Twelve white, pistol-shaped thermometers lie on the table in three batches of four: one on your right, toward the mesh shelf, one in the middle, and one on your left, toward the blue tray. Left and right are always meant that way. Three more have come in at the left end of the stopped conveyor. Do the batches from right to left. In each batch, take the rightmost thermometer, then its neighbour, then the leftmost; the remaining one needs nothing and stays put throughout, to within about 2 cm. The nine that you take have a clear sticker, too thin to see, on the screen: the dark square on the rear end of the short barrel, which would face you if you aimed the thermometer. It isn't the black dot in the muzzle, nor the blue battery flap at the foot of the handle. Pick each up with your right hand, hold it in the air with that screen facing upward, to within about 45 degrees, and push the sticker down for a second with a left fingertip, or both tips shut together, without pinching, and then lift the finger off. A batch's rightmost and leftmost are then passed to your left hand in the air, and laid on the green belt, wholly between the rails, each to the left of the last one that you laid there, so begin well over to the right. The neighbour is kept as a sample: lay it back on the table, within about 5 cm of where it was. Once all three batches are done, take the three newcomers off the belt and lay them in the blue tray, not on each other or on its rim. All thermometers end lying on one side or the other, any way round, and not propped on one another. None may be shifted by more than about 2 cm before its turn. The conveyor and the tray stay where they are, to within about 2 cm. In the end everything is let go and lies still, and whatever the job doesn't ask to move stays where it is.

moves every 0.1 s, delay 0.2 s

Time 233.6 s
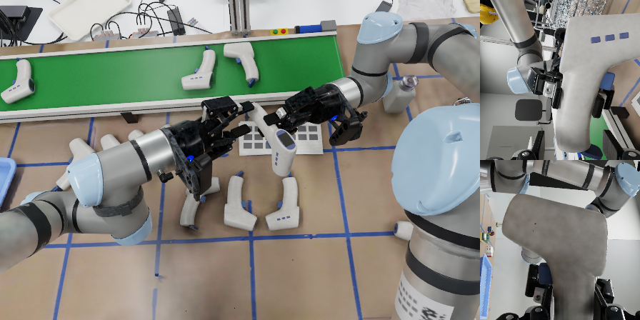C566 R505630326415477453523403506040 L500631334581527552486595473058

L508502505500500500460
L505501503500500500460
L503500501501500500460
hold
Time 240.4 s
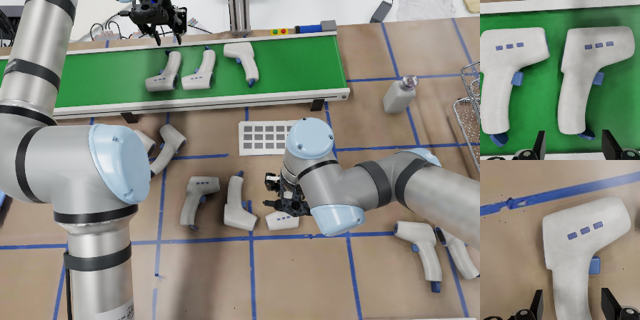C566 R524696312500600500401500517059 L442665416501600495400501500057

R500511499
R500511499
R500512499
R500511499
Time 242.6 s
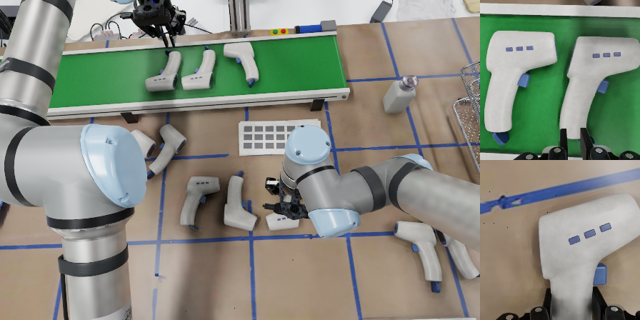C566 R524701311500600499401500517040 L443664413503600496401502488016

R499450503500503501490 L529462448500434493500
R498445503499507502490 L530461446499432492500
R494448505495519506490 L531461445497431492500
R492451507492530510490 L531461445496431491500
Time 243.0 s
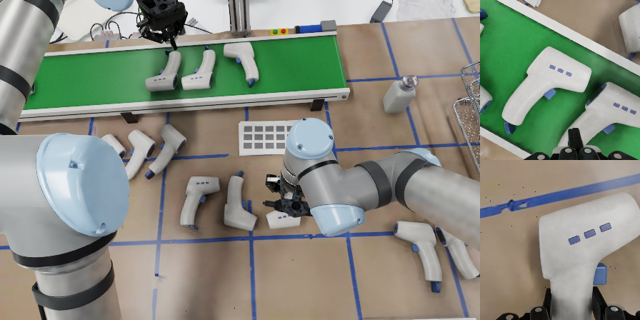C566 R524694311500600499402500518040 L449655403508600500418507443001

R488452510486542513490 L531462445495431490500
R486452512482551515490 L532462445494431489500
R484451514478557514490 L532462445493431489500
R483450514474560513490 L533462444492431488500
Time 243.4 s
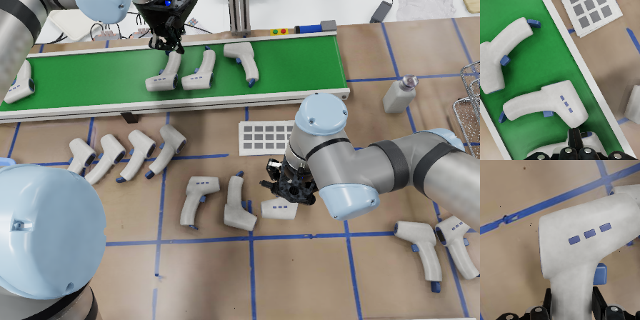C566 R522682312492599494408495539040 L457646390515599504464509407001

R483449515470561511490 L533463444490431487500
R483449515467561510490 L533463444489432487500
R483449515464560508490 L534464444488432486500
R483450515461558506490 L534465444487433485500
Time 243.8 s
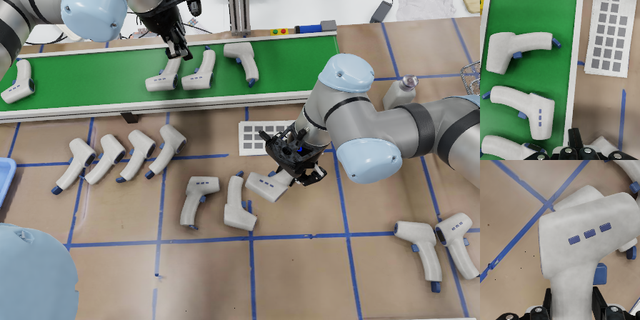C566 R518671315475595481438499578040 L464637376521597508522503402001

R483450515458556504490 L535466444486433485500
R483450516456554503490 L535466444485433484500
R483450516453552501490 L537468444484434483500
R483449516451550499490 L538469444483434482500
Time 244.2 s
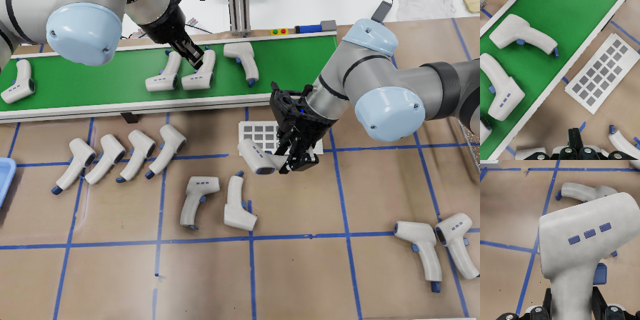C566 R514659319457585469481525595040 L473628363527595512570488430001

R484449516448547497490 L540472444482435482500
R484449516446545496490 L542475444481435481500
R485451515446540494490 L543485449480438481500
R485454515447537494490 L544494455481441482500
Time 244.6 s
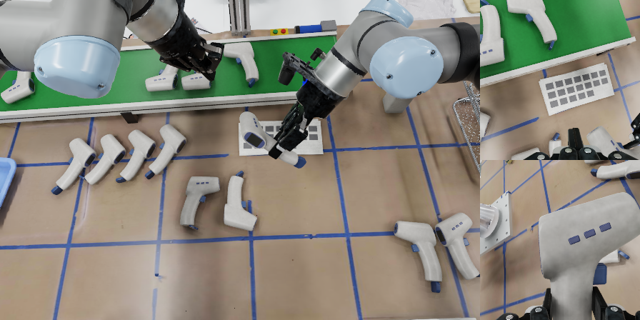C566 R510647322442570459519561577040 L482621350533593516593470480001

R488462513455528494490 L537503468484453485500
R490470510464522495490 L529509479487463488500
R494480507476514497490 L519509489491476492500
R496488505486508498490 L511507494494485495500
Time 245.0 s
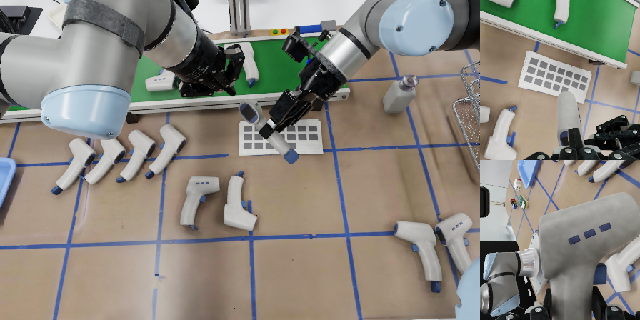C566 R506636325431554452540584536040 L492619339539590519585457530001

R498493503492504499490 L506504497497492497500
R499497502496502500490 L503502499499496498500
R500498502
hold
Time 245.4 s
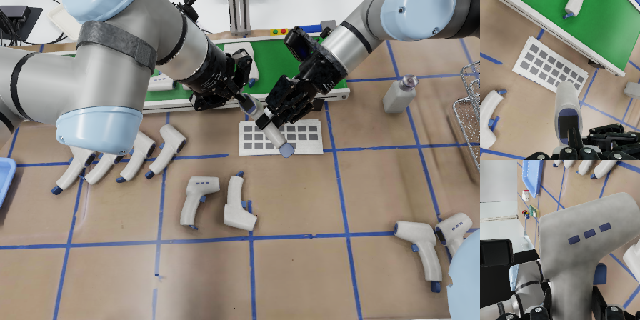C566 R505632326428548450545587519040 L495621337540589520577455546001

hold
hold
L501503501
L501507501499500500500
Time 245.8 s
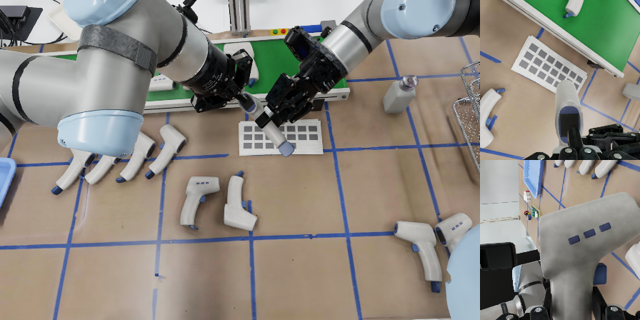C566 R505632327427547450545588517040 L496621337541589521576454547001

L503512502499499500500
L504517503
L505518504
L505518504
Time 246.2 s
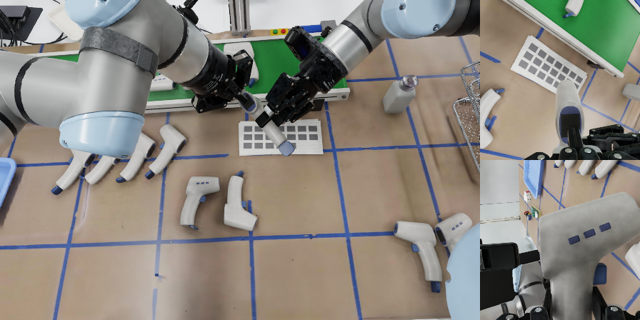C566 R505632327427547450545588517040 L496622337541589521575454547001

L504514503
L503510502
L502507501
L501505501
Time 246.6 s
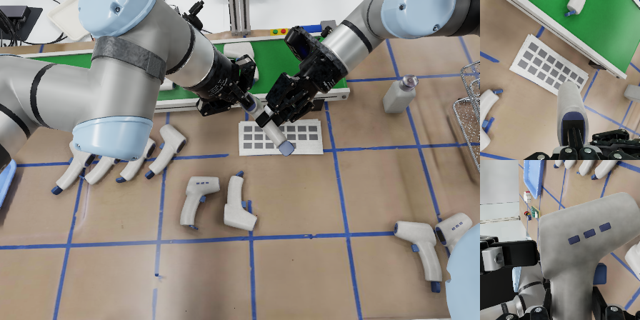C566 R505632327427547450545588517040 L497625338541589521575454548001

L500503501
hold
hold
hold
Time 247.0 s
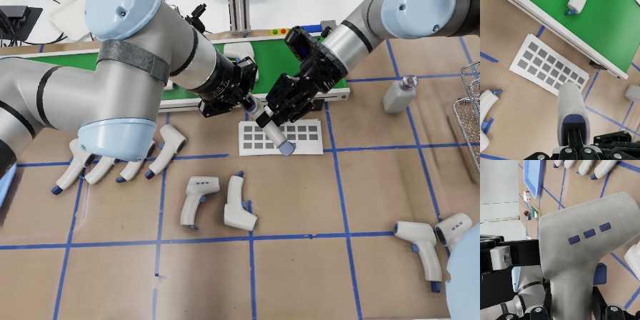C566 R505632327427547450545588517040 L498627338541589521575454548001

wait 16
L497495499
L495491498
R500500499501500500490 L489478496
R500501499 L484466495
R502507498509495501490 L478453509
R504513496517492502490 L473446523
R508523493529483503490 L474451539501501500500
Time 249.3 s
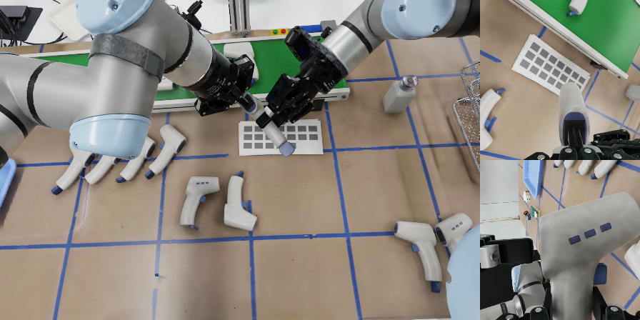C566 R505632327427547450545588518040 L496624337540589520575455548001

R511532491540477505490 L476458551
R513539489547469505490 L482472545
R515543488551464505490 L487481536
R516546487552459504490 L492489523
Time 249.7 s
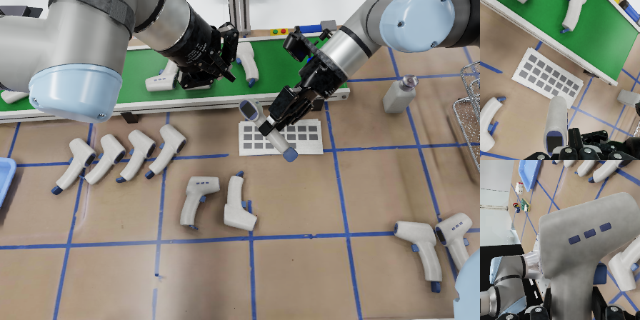C566 R507637325432555453539583541040 L490612345541589520575455548001

R517547487552456503490 L495493513
R517548487551452502490 L497495506
R517548487549450501490 L498496503
R518548487546447499490 L499497501
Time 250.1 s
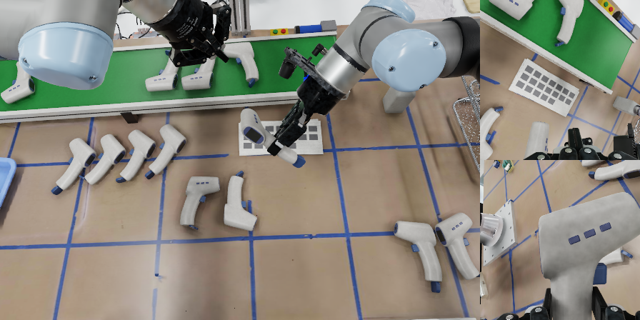C566 R510648322443572460515557581040 L488610352541589520576455547001

R518547487544445497490 L499497500
R518547487541443495490
R518547488538442493490
R518547488535440491490
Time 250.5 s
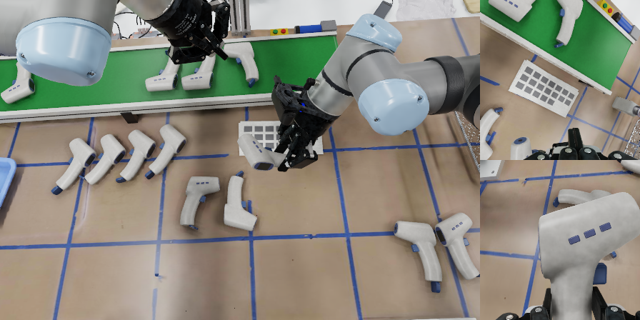C566 R515660318459586471476521595040 L487609353541589521576455547001

R518547488532439489490
R518546487529438487490
R517546487526438485490
R516546489521444485490
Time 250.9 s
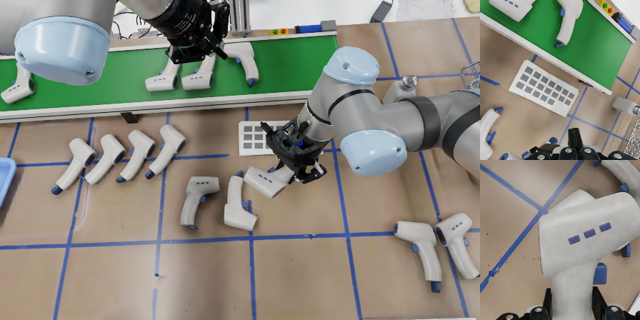C566 R519671315477596483433497574040 L487609353541589520576455547001

R514547490517450485490
R510548493512463489490
R507549495508475492490
R504546497504485495490
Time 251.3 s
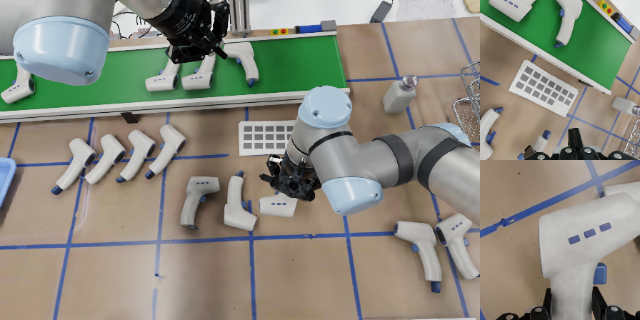C566 R523682313494600495406496534040 L487608352541589521576455547001

R502544498502492497490
R501537499501496498490
R501531499
R501523500
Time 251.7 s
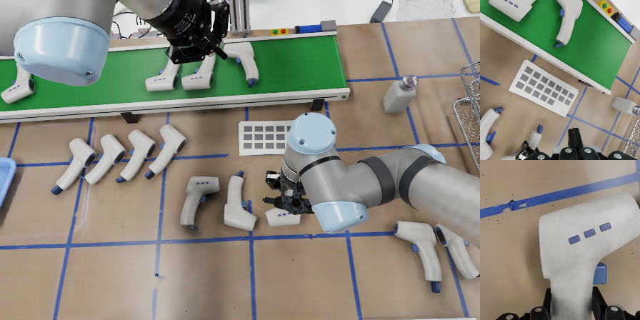C566 R524693312499600500402500518040 L487609352541589521576455547001

R501516500
R501510500500500500517
R500506500500500500517
R500500500500500500517
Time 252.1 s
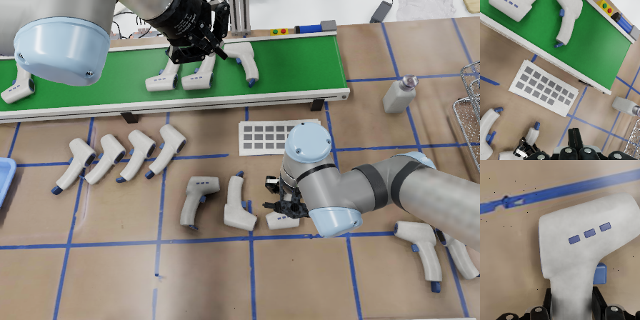C566 R524699312500600500401500517040 L487609352541589521576455547001

R500495500499500500517
R500479500499500500515
R500464500
R497457501500496500500
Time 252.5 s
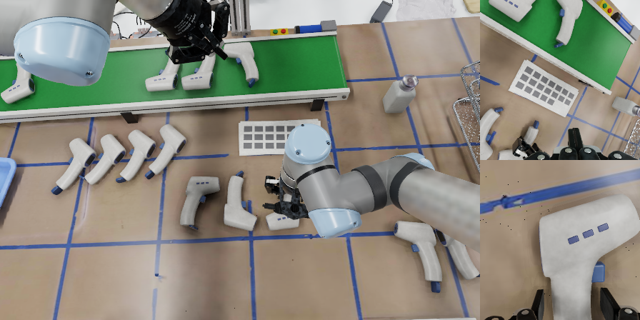C566 R524700311500600500401500517057 L487609352541589521576455547001

R494455501500492500500
R484466500500479500500
R475478499500468500500
R464489498500454500500
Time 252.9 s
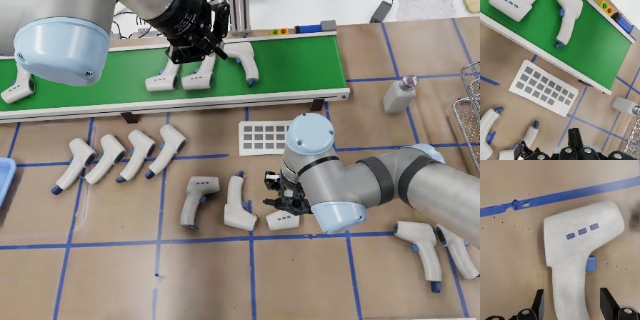C566 R524691311500600499401500514057 L487609352541589521576455547001

R456497497500444500500
R450502497500437500500
R447505497500433500500
R446506497500431500500
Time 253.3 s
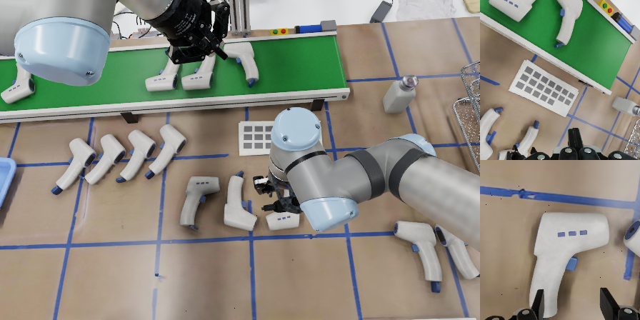C566 R516687311500600500402500480057 L487609352541589521576455547001

R445506497500430500500
R445506496500430500500
R445506496500430500500
R445507496500430500500
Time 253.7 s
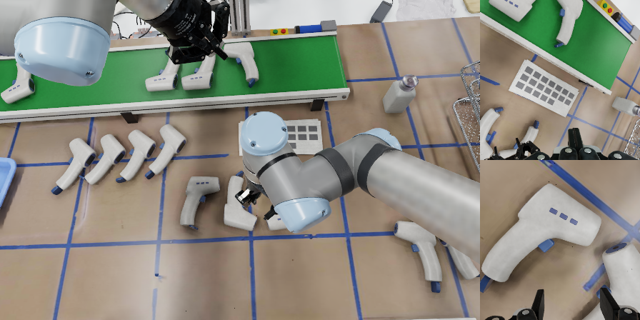C566 R503688310500600500429500430057 L487609352541589521576455547001

R445507496500430500500
R444507496500430500500
R444507496500430500500
R444507496500429500500
